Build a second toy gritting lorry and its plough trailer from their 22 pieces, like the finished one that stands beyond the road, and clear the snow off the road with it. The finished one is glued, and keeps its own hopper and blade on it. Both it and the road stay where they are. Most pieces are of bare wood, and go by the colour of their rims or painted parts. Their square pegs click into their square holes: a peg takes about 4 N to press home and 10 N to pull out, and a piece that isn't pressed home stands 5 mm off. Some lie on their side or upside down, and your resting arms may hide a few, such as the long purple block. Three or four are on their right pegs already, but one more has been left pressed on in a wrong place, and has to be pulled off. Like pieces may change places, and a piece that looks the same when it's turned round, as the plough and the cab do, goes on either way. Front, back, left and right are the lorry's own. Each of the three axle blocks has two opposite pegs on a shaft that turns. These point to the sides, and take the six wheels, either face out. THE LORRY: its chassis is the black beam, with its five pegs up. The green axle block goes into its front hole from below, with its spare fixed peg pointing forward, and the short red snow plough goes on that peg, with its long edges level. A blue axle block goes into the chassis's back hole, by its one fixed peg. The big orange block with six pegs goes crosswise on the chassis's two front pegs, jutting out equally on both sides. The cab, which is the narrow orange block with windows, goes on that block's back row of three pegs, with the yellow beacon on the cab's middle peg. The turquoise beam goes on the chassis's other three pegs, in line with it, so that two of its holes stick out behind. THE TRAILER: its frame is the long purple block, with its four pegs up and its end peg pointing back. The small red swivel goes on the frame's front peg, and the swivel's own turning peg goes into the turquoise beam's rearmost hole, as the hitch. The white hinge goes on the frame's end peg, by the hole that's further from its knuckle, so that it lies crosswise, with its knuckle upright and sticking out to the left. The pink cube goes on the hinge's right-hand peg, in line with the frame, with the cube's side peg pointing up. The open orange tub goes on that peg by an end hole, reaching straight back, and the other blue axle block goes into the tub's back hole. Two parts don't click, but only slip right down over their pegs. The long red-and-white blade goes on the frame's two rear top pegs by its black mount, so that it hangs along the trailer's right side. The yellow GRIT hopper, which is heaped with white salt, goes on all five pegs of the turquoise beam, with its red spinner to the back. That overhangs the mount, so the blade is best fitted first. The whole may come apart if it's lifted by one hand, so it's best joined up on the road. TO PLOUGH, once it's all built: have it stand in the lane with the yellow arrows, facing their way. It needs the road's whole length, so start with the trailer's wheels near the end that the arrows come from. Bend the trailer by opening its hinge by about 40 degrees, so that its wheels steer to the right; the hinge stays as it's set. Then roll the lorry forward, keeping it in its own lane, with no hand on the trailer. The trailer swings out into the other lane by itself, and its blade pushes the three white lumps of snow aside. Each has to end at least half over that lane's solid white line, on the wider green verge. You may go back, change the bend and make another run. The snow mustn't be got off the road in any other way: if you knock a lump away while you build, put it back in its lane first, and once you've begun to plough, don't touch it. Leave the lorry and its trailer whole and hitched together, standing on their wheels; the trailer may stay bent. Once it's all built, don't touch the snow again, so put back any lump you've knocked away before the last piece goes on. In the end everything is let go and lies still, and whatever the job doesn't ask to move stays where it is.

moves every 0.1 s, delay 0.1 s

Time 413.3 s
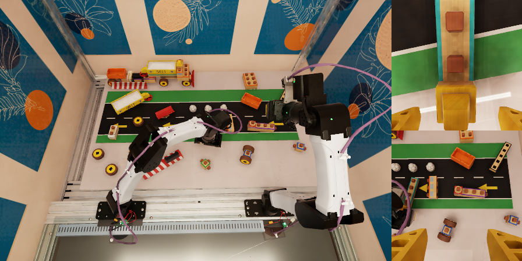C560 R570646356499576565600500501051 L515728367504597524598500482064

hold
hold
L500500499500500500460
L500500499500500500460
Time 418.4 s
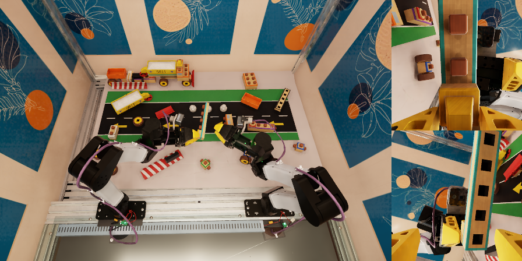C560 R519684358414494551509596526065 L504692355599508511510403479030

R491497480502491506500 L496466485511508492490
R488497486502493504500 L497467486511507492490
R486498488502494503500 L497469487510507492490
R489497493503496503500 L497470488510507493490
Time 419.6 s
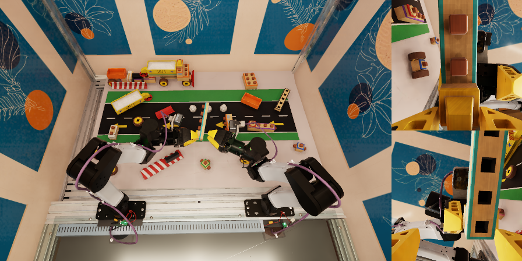C560 R512684353410491543503596526065 L503690353600505508506403477030

R498495501503500502500 L499476491508505494490
R499493501503500502500 L499484494506503496490
R499493501503500502500 L499490497503502498490
R499493500503500502500 L499492498502501498490
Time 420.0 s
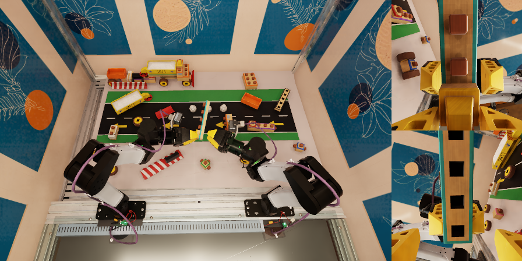C560 R512684354410491543503597526065 L503685352600501505502404471030

R499493500503500502500 L499493498502501498490
R499494500503500502500 L499493498502501498490
R499494500503500502500 L499493498502501499490
R499494500503500502500 L499494498
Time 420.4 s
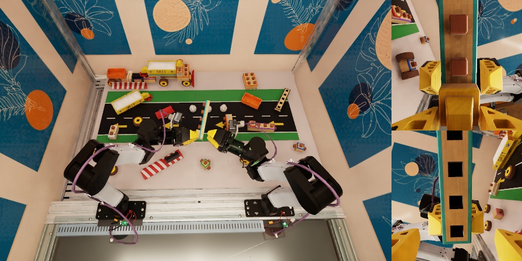C560 R512684354410491543503597526065 L503685352600500505502404471030

R499494500503500502500 L499494498
R499494500503500502500 L500495498
R500494500503500502500 L500495498
R500495500 L500495498
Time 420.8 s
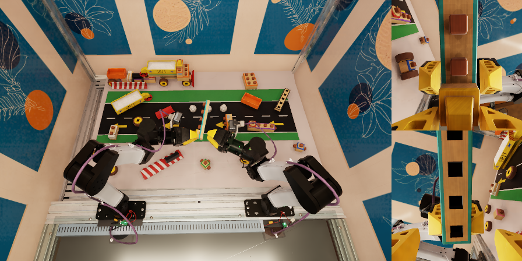C560 R512684354410490543502596527065 L503685352600500505501404471030

R500496500 L500495498
R500498501 L500495498
L500495498
L500496499
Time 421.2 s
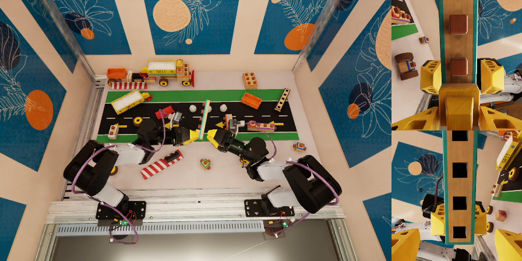C560 R512683354410489543501596528065 L503684351600499505501404470030

L500498499
hold
hold
hold
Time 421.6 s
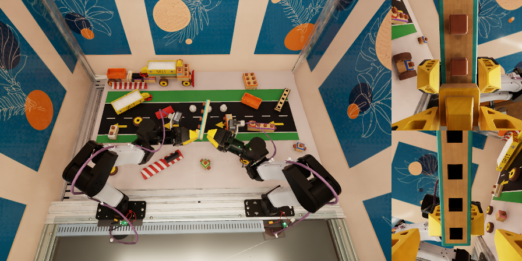C560 R512683354410488543501596529065 L503684351600499505501405470030

hold
R496499502
R492497503501498500500
R492498503
R492499502
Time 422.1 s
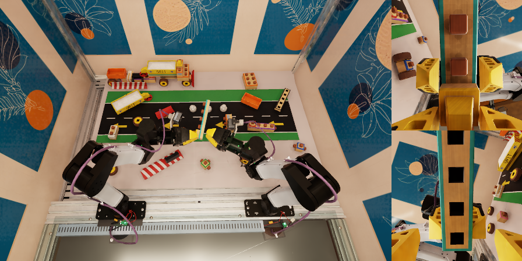C560 R510682355410488542501596529065 L502683351600499504500405470030

R493500501
R493499501
R493499503
R493499503
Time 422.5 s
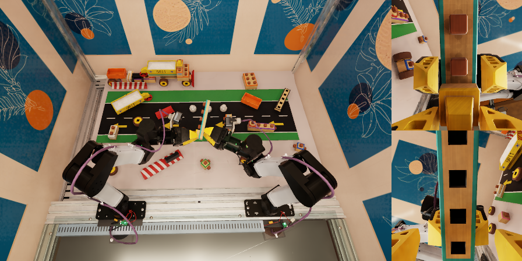C560 R508681356410487541500596529065 L502684351600499504501404470030

R494500502
R496501502
R496502501
R497502501
